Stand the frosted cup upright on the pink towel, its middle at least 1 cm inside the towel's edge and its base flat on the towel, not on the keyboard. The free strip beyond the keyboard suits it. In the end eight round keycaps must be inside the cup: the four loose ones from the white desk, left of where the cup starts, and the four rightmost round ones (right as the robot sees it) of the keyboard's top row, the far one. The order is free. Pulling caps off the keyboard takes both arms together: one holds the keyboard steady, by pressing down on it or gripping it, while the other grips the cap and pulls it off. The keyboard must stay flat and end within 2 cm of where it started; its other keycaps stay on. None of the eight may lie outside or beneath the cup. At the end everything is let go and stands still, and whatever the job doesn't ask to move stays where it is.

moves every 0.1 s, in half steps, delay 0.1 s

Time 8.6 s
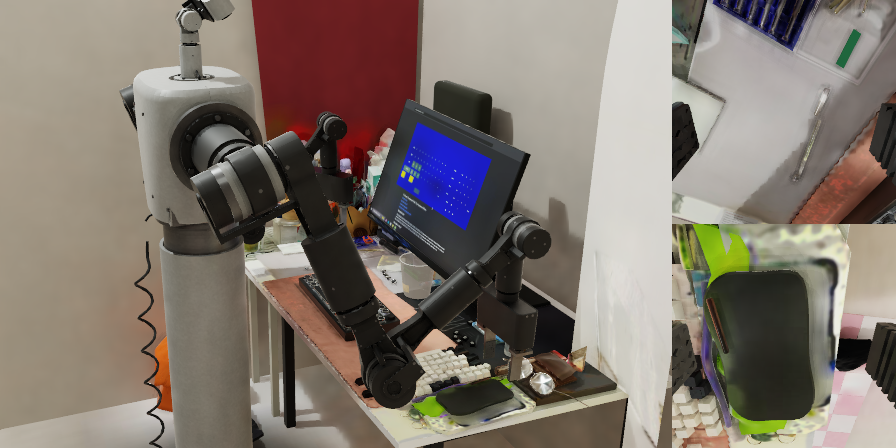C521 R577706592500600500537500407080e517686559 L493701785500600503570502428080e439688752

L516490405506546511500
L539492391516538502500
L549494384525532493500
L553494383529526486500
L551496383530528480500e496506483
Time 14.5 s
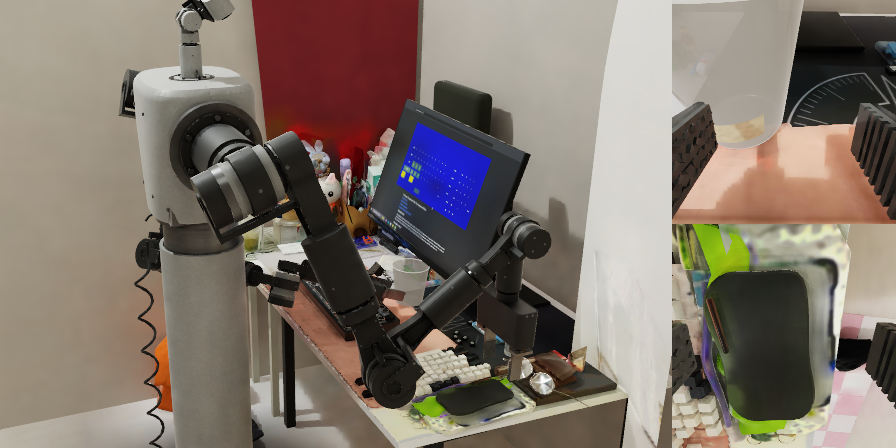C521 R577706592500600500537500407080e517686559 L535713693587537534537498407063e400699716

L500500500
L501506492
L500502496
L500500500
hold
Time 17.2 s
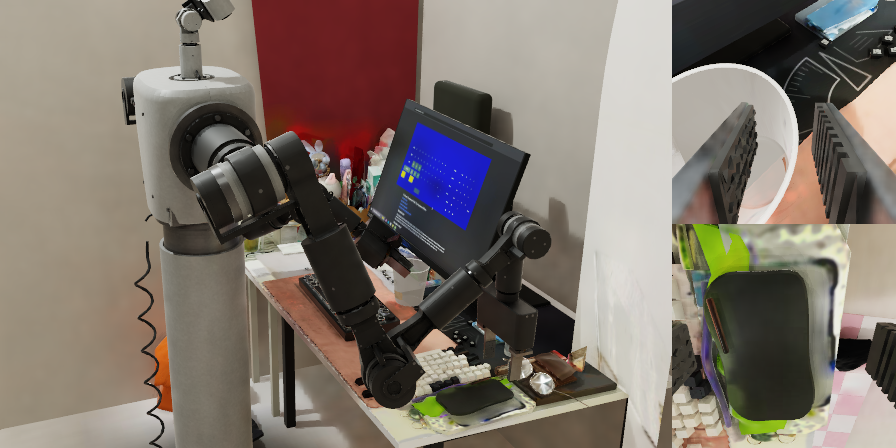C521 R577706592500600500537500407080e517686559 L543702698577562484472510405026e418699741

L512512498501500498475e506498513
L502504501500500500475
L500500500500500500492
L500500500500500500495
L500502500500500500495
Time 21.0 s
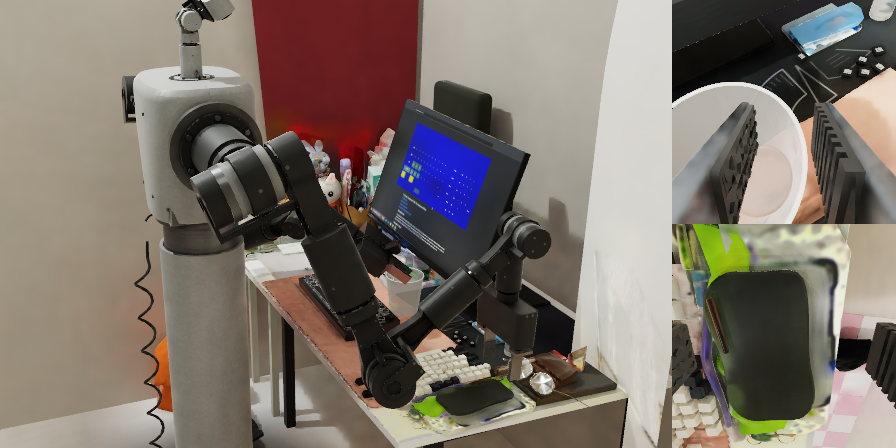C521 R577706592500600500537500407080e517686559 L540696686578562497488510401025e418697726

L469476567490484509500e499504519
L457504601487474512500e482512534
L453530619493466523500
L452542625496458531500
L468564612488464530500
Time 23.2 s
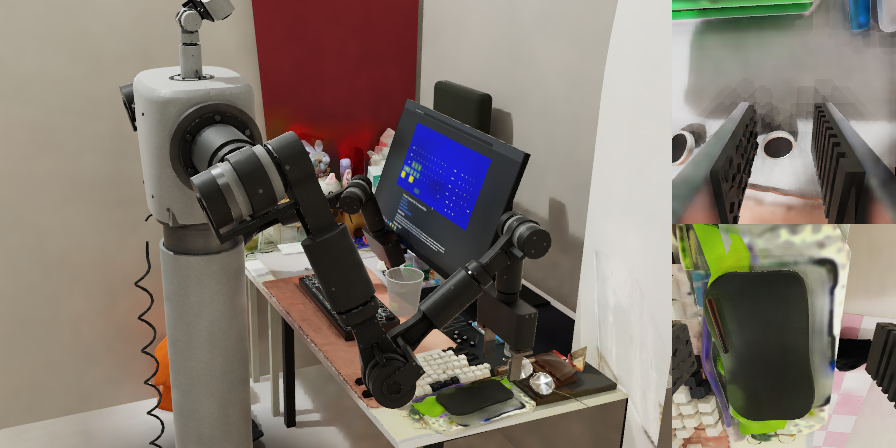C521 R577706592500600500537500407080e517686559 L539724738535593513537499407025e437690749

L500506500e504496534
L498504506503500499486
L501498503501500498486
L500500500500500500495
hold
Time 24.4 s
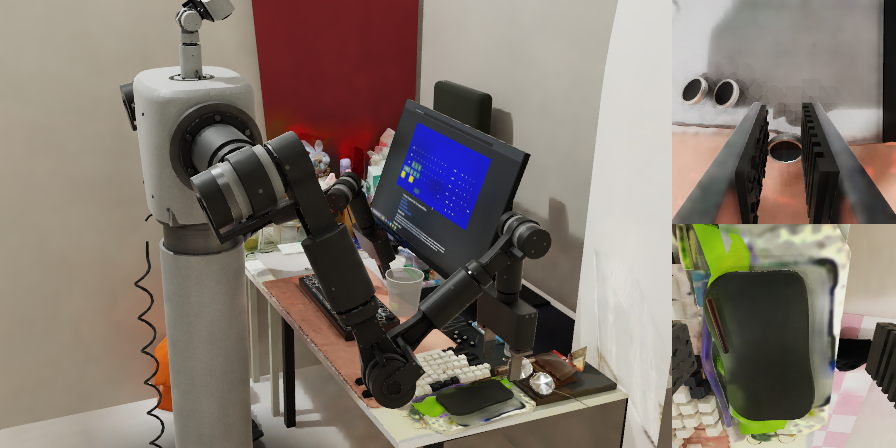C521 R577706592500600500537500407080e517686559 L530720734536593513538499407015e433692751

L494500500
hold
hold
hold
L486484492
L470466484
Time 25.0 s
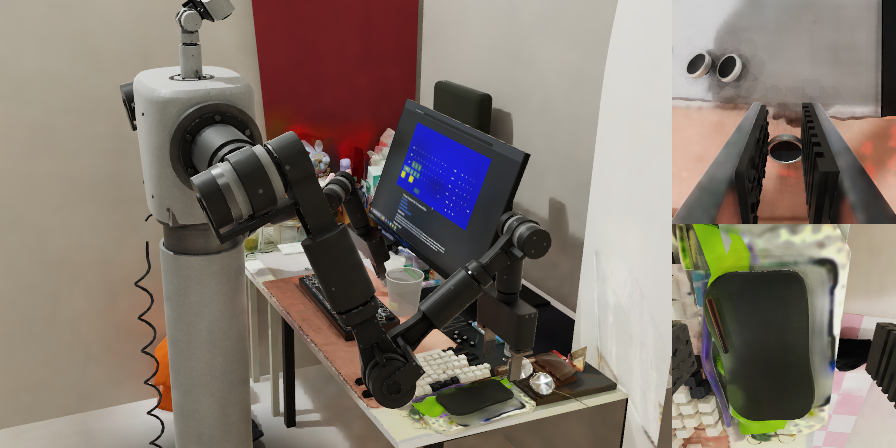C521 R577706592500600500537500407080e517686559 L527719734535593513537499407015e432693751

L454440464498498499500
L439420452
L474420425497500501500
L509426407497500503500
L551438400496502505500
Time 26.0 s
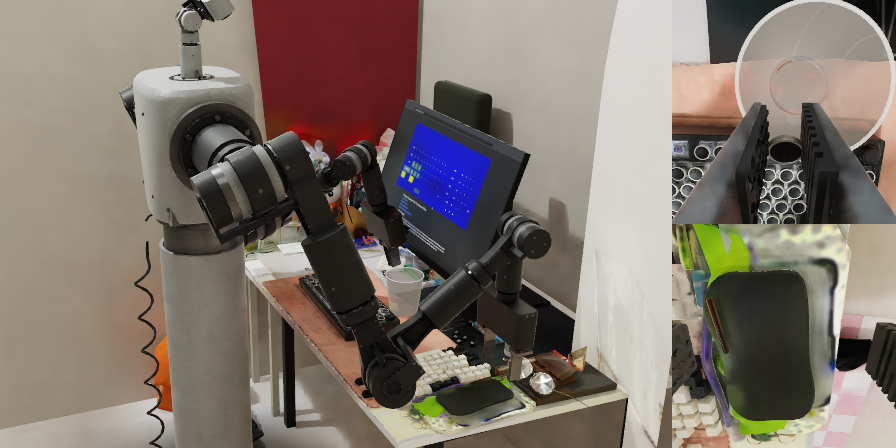C521 R577706592500600500537500407080e517686559 L537695695527596509537498407015e457676730

L520570493
L506584500
L500574504e490514526
L500556504e497506525
L501526507502500501514
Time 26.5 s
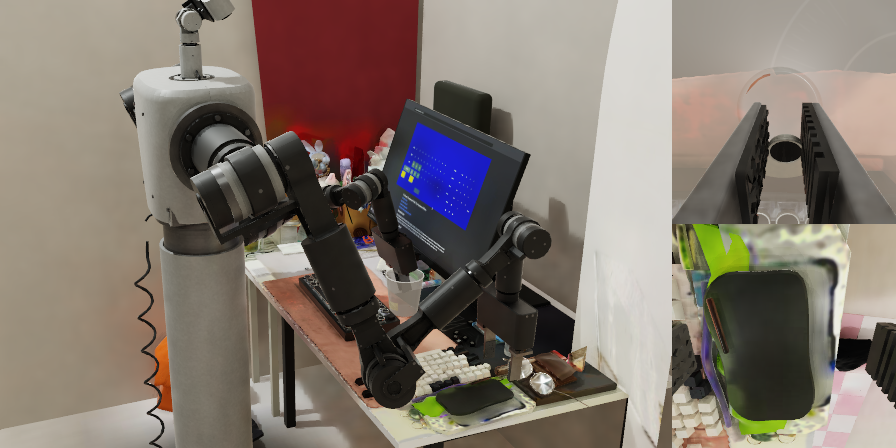C521 R577706592500600500537500407080e517686559 L540714694526596509537499407015e457676734

L499504504502500501509
hold
hold
hold
hold
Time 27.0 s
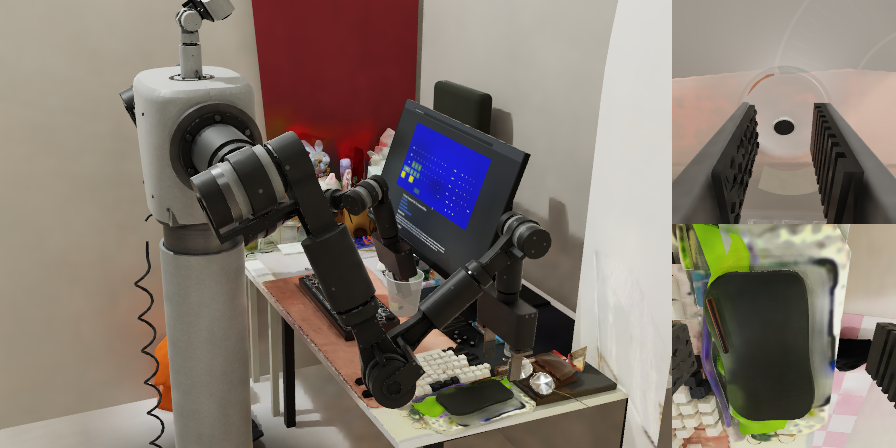C521 R577706592500600500537500407080e517686559 L540715695525596509537499407025e458676735

L498474499
L496448499
L495414496
L492392499
L482426529507502483500
L472468560514504471500e469534572
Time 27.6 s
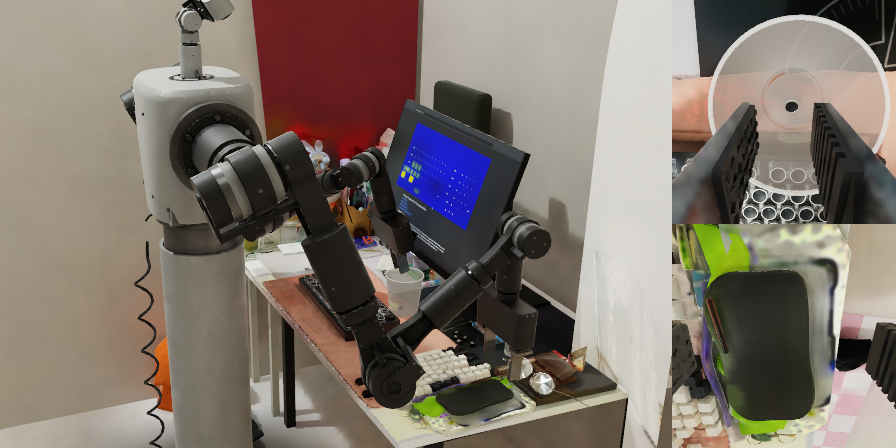C521 R577706592500600500537500407080e517686559 L538693697532594512537499407025e457676738

L448510598520504465500e427564607
L439526622526506457500
L436550627527496459500
L440560624524484462500e320590540
L466576592513458479500e379560469
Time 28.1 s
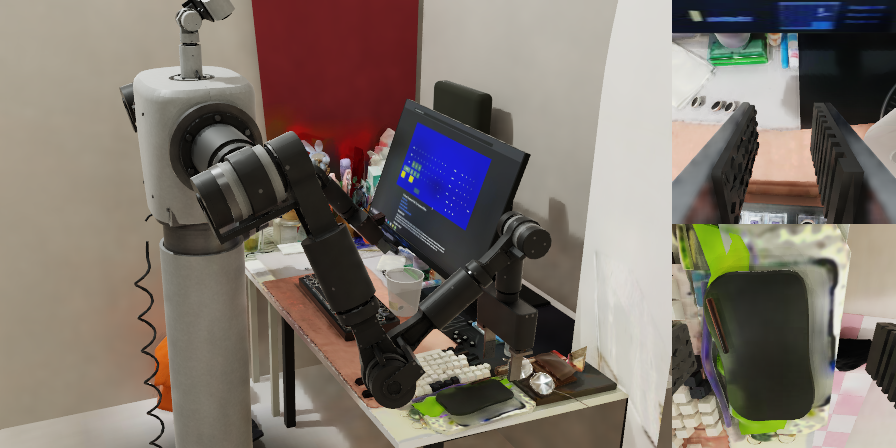C521 R577706592500600500537500407080e517686559 L526697727564569533541505409025e437690751

L495586561499434493500
L522570530491432496500
L530560516489436500500e540482389
L527544513493460501500e532484431
L521534513496482500500
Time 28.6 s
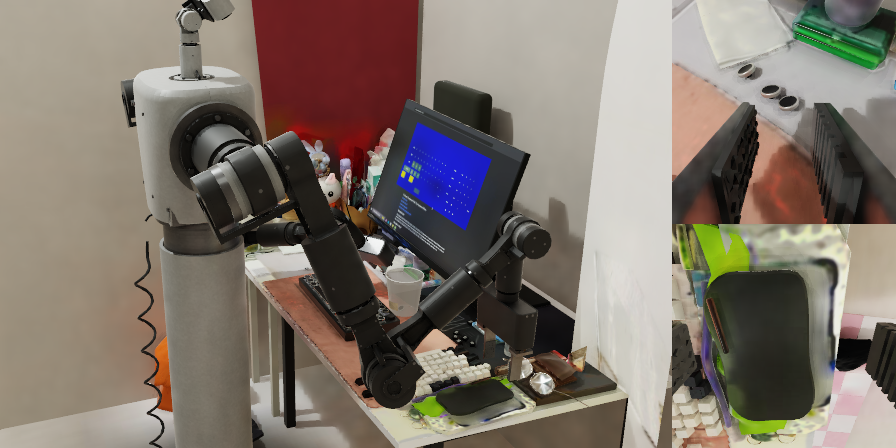C521 R577706592500600500537500407080e517686559 L529716738540570559583499444025e428695737

L513516511500494500500
L503504503
hold
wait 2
L505514509
L512528518
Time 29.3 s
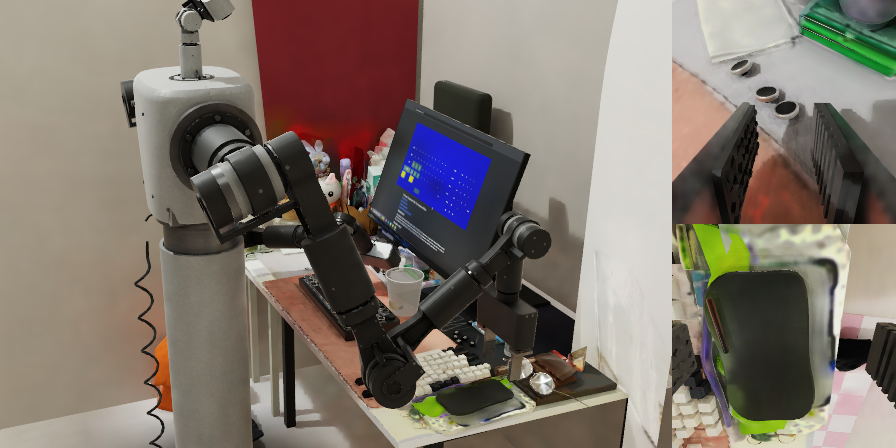C521 R577706592500600500537500407080e517686559 L531719740539570560584499447025e431694735

L513526520
L511520522
L509512516e510496528
L507506514e513496527
L506500511
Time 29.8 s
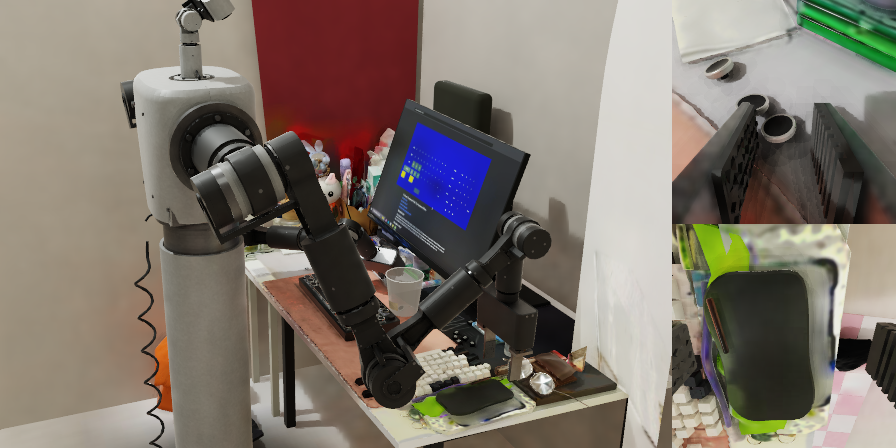C521 R577706592500600500537500407080e517686559 L534724745538570560585499447025e432693739

L502500505
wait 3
L499502502
L499502504
L499502502500500500487
L499502502500500500487
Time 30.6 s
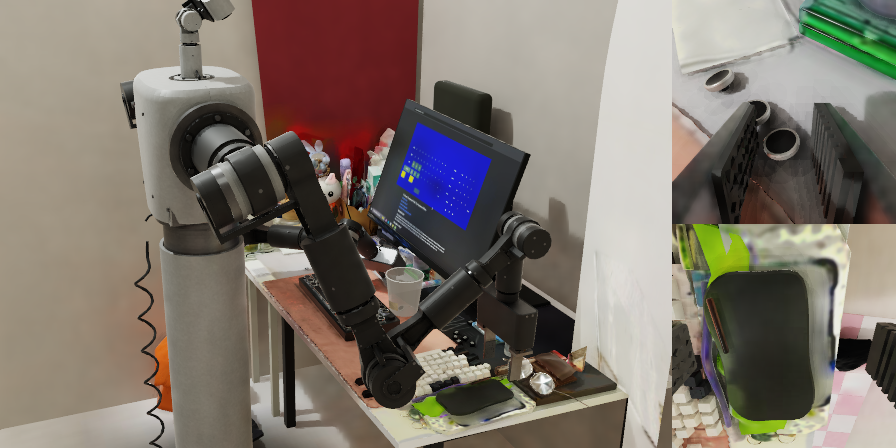C521 R577706592500600500537500407080e517686559 L534725746538570560585500447017e432693741

L499500502500500500495
hold
hold
hold
L493488486500500500506
L483474472
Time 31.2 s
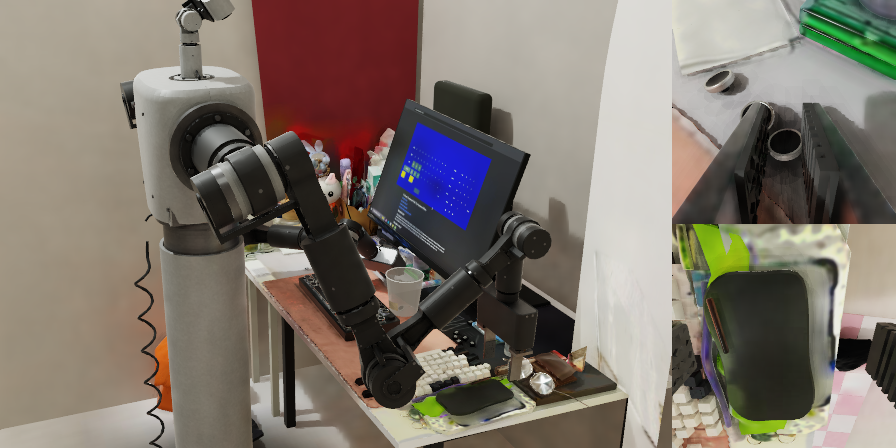C521 R577706592500600500537500407080e517686559 L533724746538570561585500447015e432693740

L484470465
L487472469
L494484483
L499496493
hold
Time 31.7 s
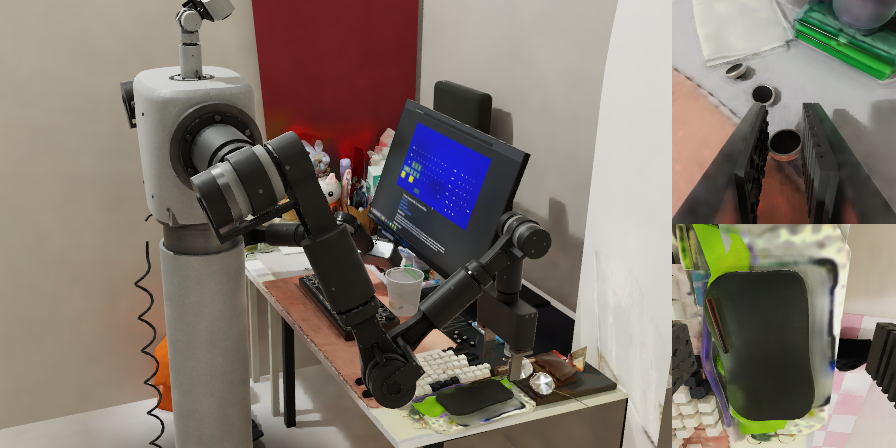C521 R577706592500600500537500407080e517686559 L531718740538570560585499447015e432693738

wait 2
L497486492497512503500
L492474482493526508500
L485454466488546514500
L479438455485562522500
L485426440480566522500
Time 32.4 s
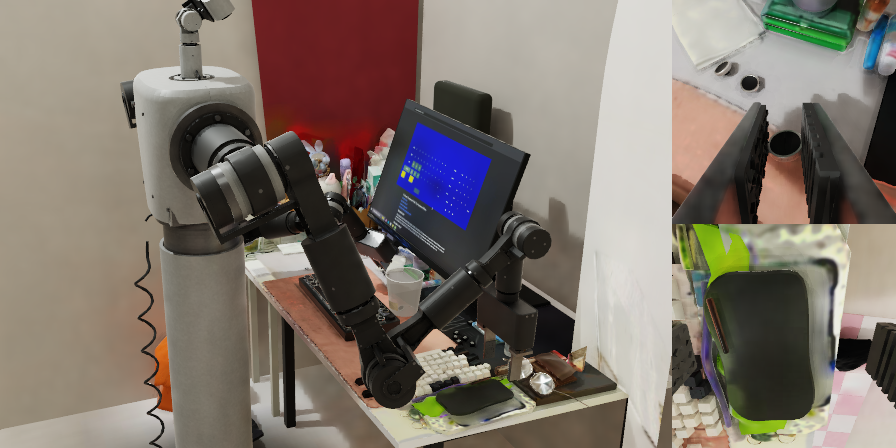C521 R577706592500600500537500407080e517686559 L527710732546580539561503421015e434692740

L492420428478564523500
L517428408480540524500e579456452
L542440390484518524500e599436419
L554456381487502521500
L560466388493488517500
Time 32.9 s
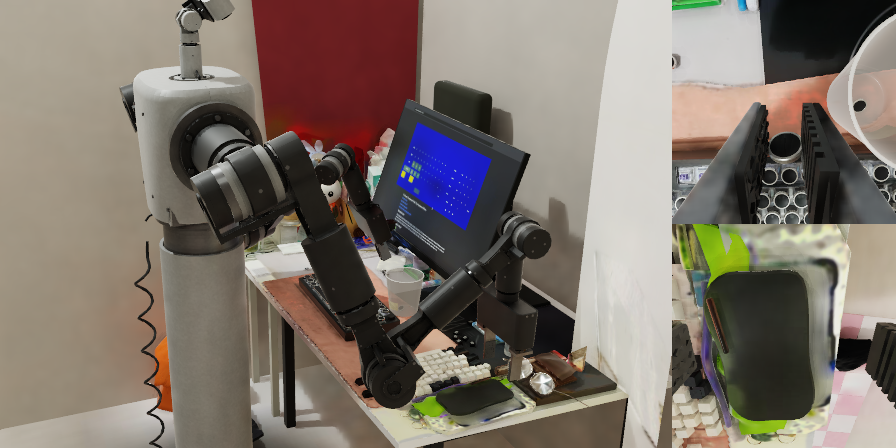C521 R577706592500600500537500407080e517686559 L532696707533594511533499405015e448683735

L546508417495490513500e572438497
L537538461500496506500e534470511
L518570488
L510584502
L502572505
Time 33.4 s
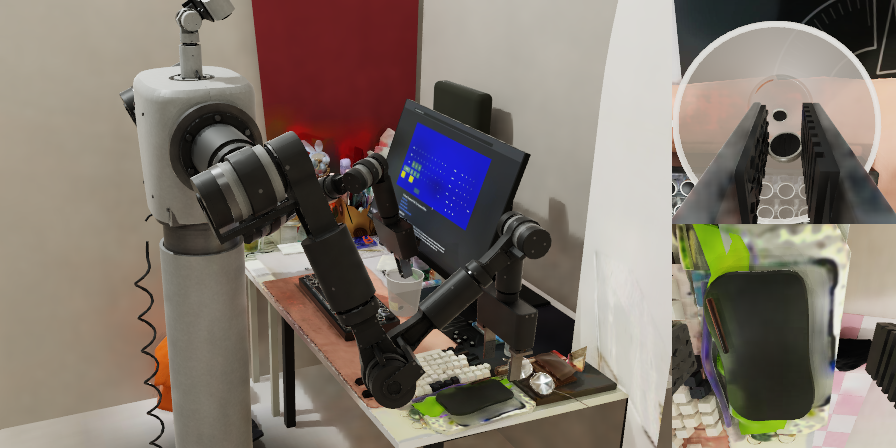C521 R577706592500600500537500407080e517686559 L540706694527596509537498407015e459674732

L498556506e490510524
L499528502500500500514e502502522
L501506507502500501508
hold
hold
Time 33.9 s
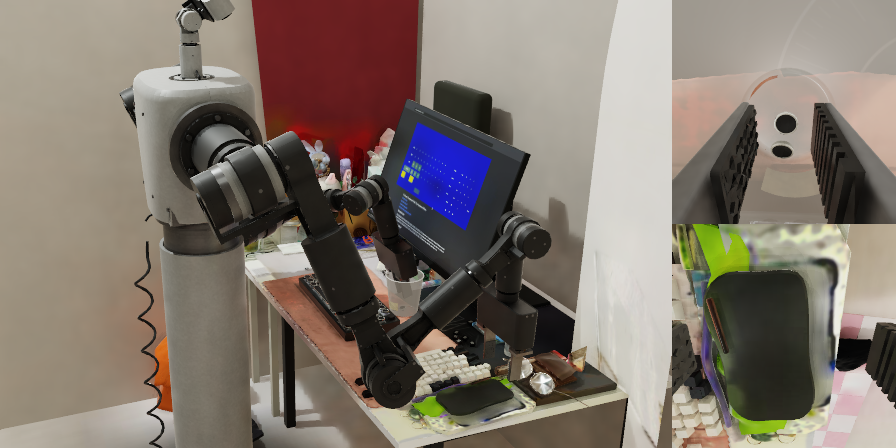C521 R577706592500600500537500407080e517686559 L540714695525596510538500407024e457676735

hold
hold
L498476499
L494452498
L493418495
L491394496
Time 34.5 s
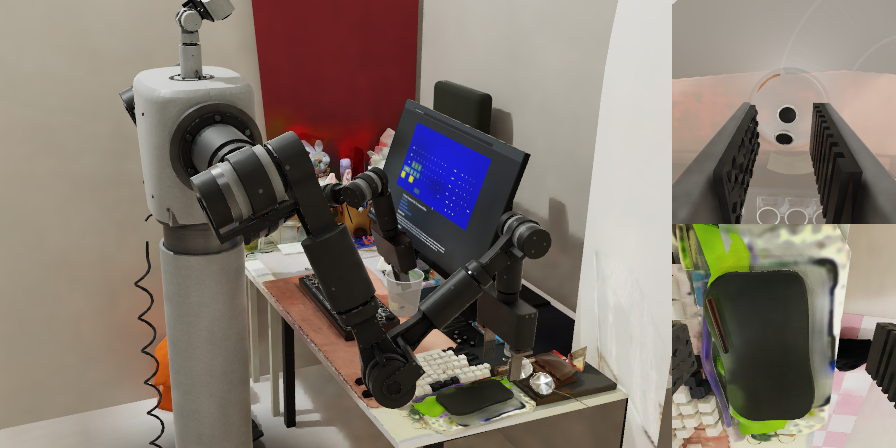C521 R577706592500600500537500407080e517686559 L538705695525596511538501408024e458675736

L473416519500502496500e515488523
L453448544e494510547
L438490579502500494500
L429518597502500494500
L444554609501500496500
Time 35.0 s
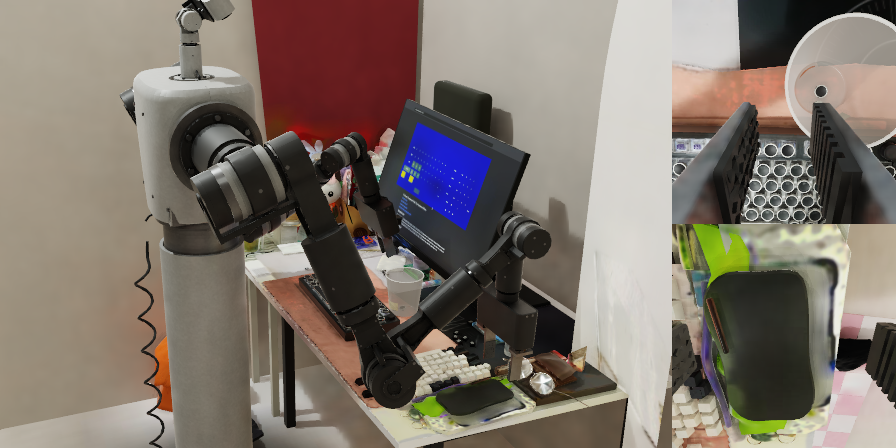C521 R577706592500600500537500407080e517686559 L526693709529595510537498407024e455678745

L466574611502500494500
L478586614504498495500e407550573
L488590611503498497500e405546555
L487586596503498499500
L489574586503500497500
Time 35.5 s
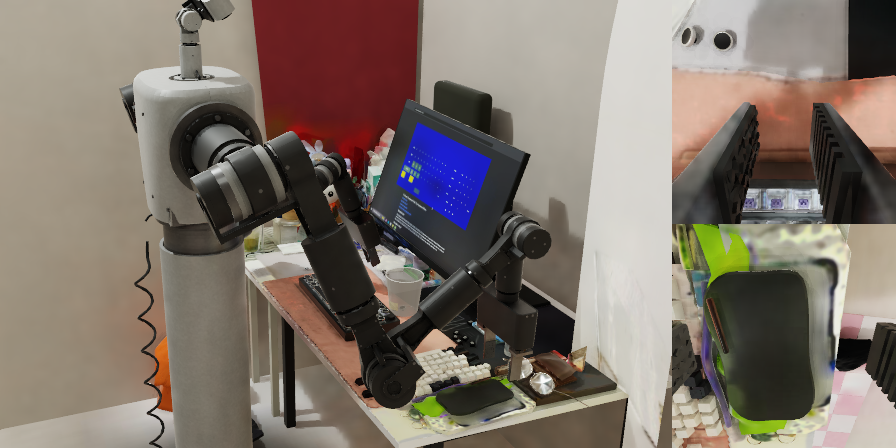C521 R577706592500600500537500407080e517686559 L522713736535593512537498407024e436689763

L502552561
L515532538e487506499
L513512516e497506486
L502504501
hold
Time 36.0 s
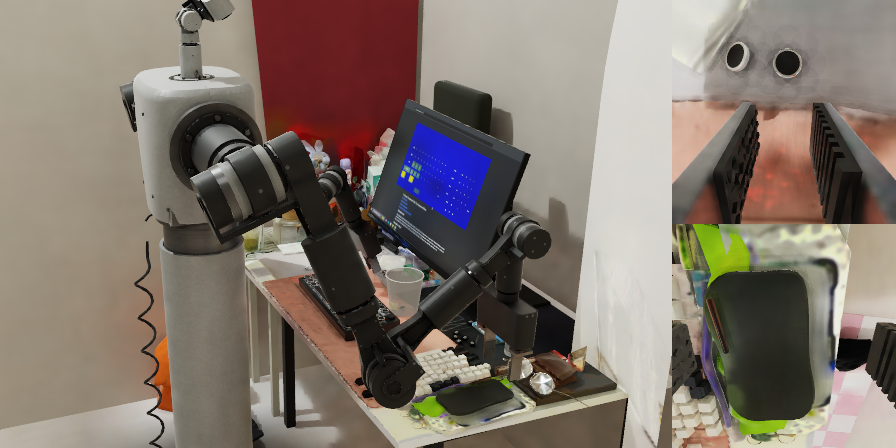C521 R577706592500600500537500407080e517686559 L524720746536593513537499407024e429691769

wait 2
L522508509
L543514517
L546514520
L545512518
L523510511
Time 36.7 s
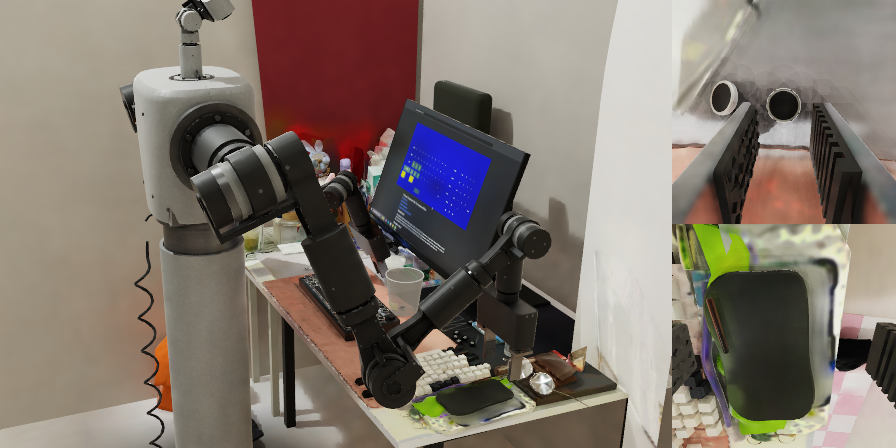C521 R577706592500600500537500407080e517686559 L532725748535593513537499407024e432689769

L505508504
L500506500
L500506500
L500504500500498500487
L500500500500498500487
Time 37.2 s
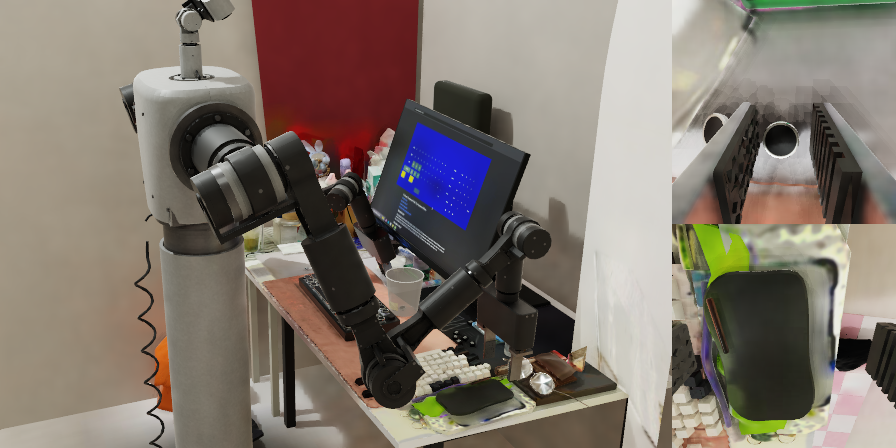C521 R577706592500600500537500407080e517686559 L533726749535593513537499407016e433689769

L500500500500500500496
hold
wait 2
L480488492
L459474484
L454478480
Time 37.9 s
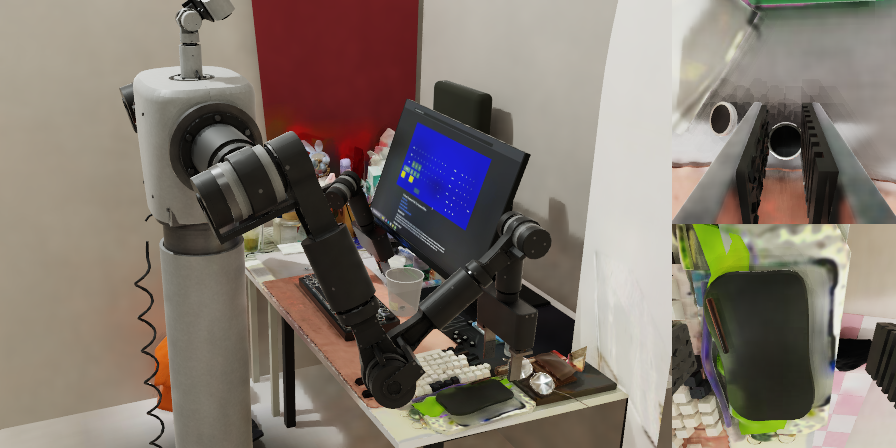C521 R577706592500600500537500407080e517686559 L530722747535593513538499407015e432689769

L456484480
L475494488e483512484
L493500495e493506486
hold
hold
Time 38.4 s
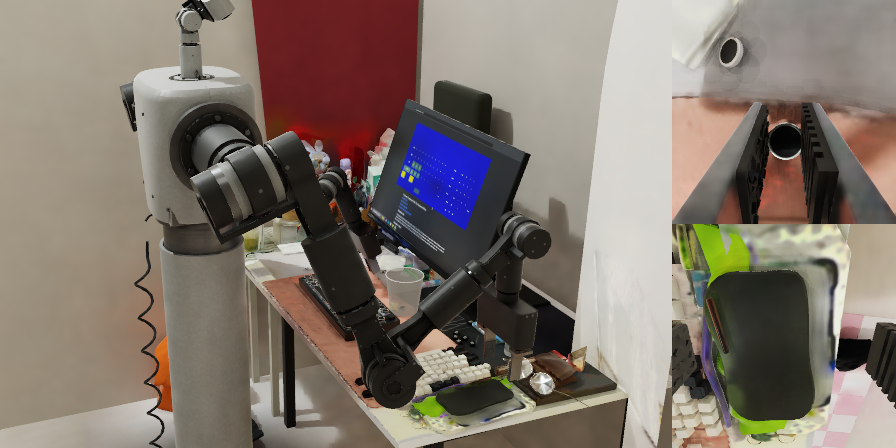C521 R577706592500600500537500407080e517686559 L524721745535593513538499407015e428692766

hold
L487484484501500498500
L476468469501498496500
L462444440504496500500
L451424418507492503500
L487422392499498497500e544496390
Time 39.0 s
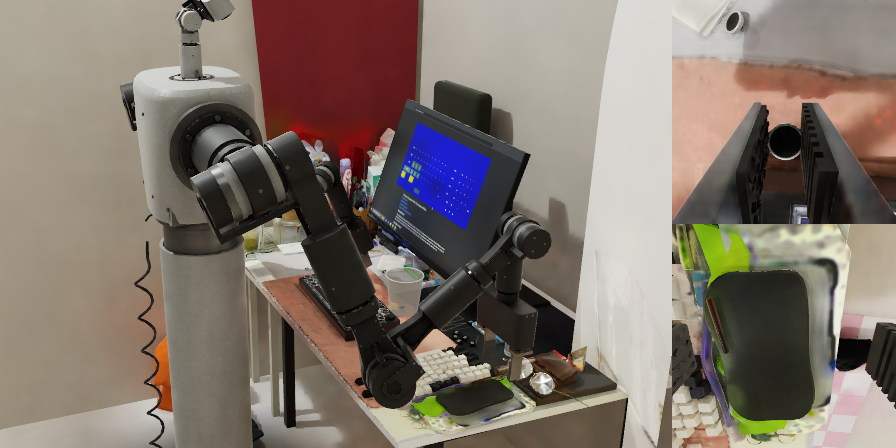C521 R577706592500600500537500407080e517686559 L515710735533592520542504409015e432691757

L523428378491506494500e550486386
L553444379490506503500
L579454387492504510500
L586456397494502510500
L583458400494504510500
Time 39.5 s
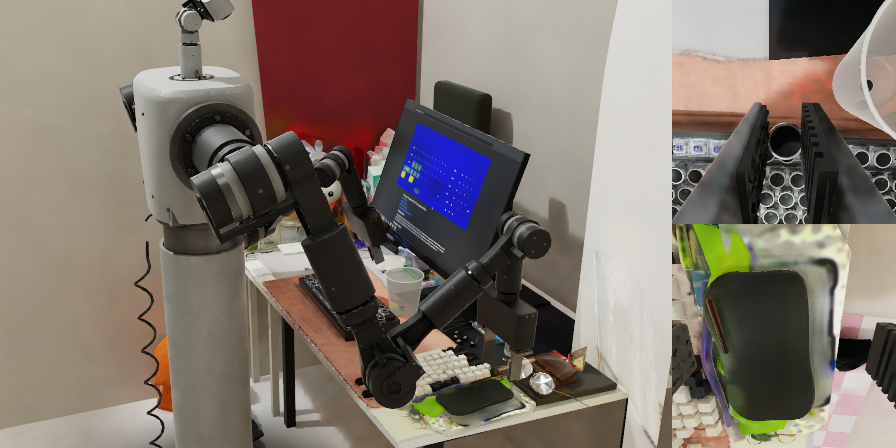C521 R577706592500600500537500407080e517686559 L528697706529595513539500408015e448683735

L563496428495502507500e572438492
L548528461499502502500e539466511
L524568488
L512586503
L501576507
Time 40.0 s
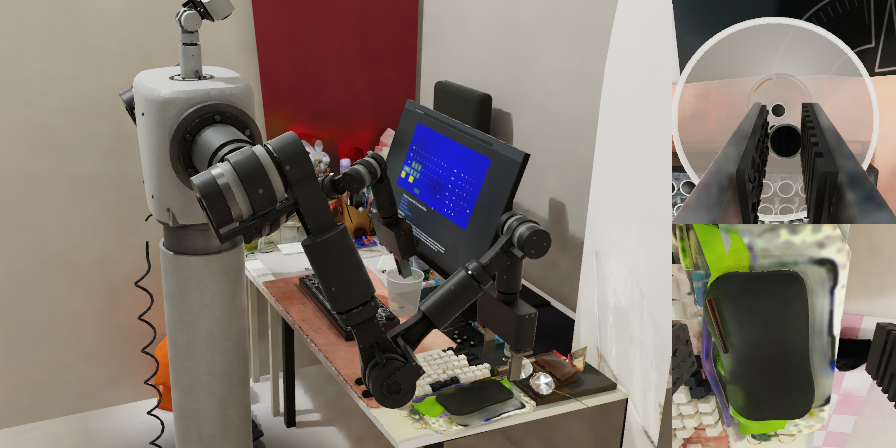C521 R577706592500600500537500407080e517686559 L540706694527596509536498407015e459674732

L500560506e494508521
L500530504501498503509e503500519
L500506506502500501509
hold
hold
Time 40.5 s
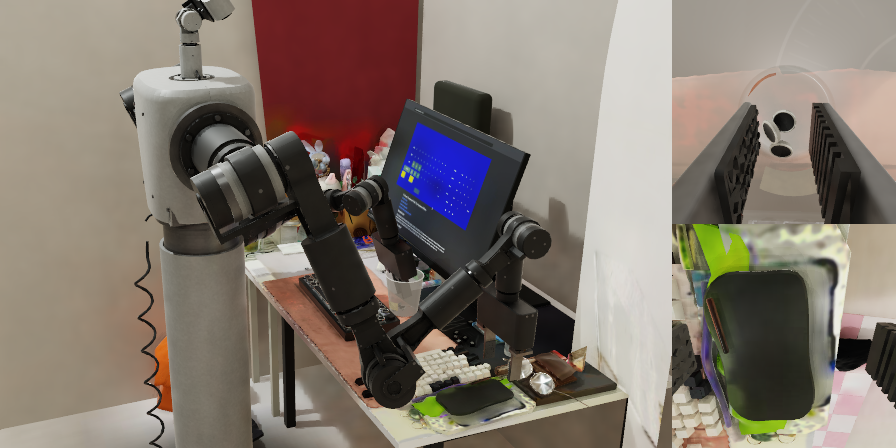C521 R577706592500600500537500407080e517686559 L539715695525596509537499407023e457677735

hold
hold
hold
L498476499
L496454499
L494422498
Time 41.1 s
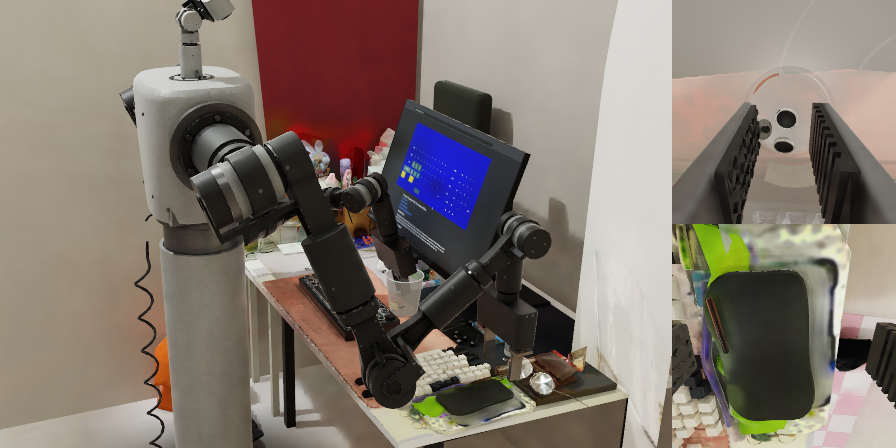C521 R577706592500600500537500407080e517686559 L539710695526596510537500407023e458676736

L493396497
L486418520500502494500
L476450544502506490500e501504552
L457488582505508487500e468532591
L446510610507512483500
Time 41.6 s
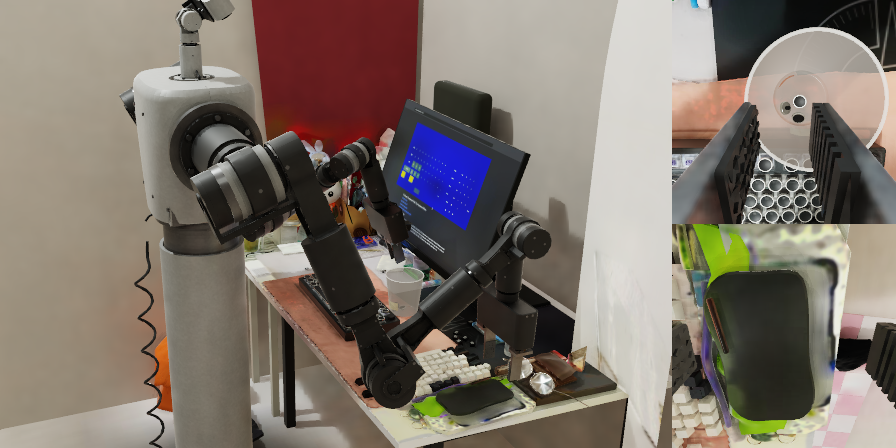C521 R577706592500600500537500407080e517686559 L533692703533594510533498406023e457676742

L442530619509504482500
L445538622512494481500
L462554612517470479500e393564526
L479568606521446474500e394566473
L488578568518436477500
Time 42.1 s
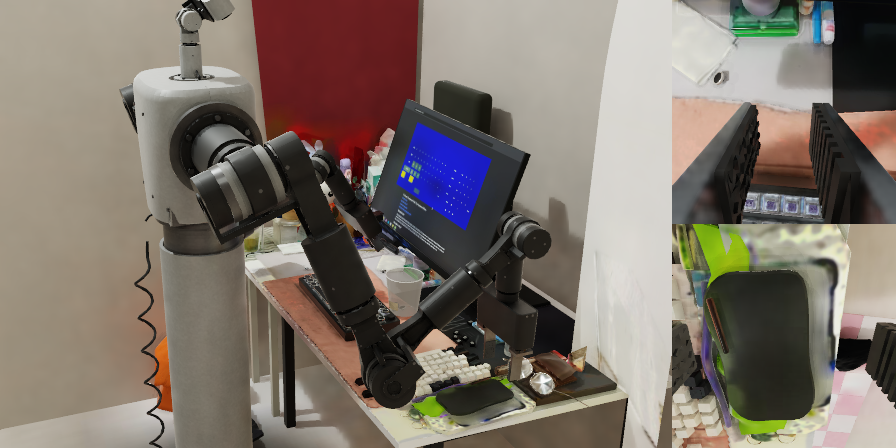C521 R577706592500600500537500407080e517686559 L524702735549582531552502415024e438689757

L502574555519434480500
L509562542517442483500e480516421
L509552538515448484500e489510418
L507544525506468491500
L512532524503488497500
